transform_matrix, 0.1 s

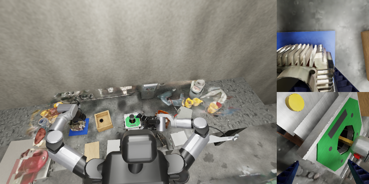R 422 -42 76, 36 56 -75, 40 63 67, 93. L 444 474 82, 18 2 -98, 7 -100 -1, 37. Camera -106 -21 1155, 62 -2 -78, -5 -100 -1
right matrix: -0.840 0.403 0.365 0.422 0.543 0.628 0.557 -0.042 -0.004 0.666 -0.746 0.076; gripper: 0.093
left matrix: 0.982 0.066 0.176 0.444 0.062 -0.998 0.024 0.474 0.177 -0.012 -0.984 0.082; gripper: 0.037

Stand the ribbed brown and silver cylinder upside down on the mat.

right matrix: -0.840 0.402 0.366 0.422 0.543 0.629 0.557 -0.042 -0.006 0.666 -0.746 0.076; gripper: 0.094
left matrix: 0.983 0.056 0.175 0.444 0.053 -0.998 0.022 0.472 0.176 -0.012 -0.984 0.077; gripper: 0.000
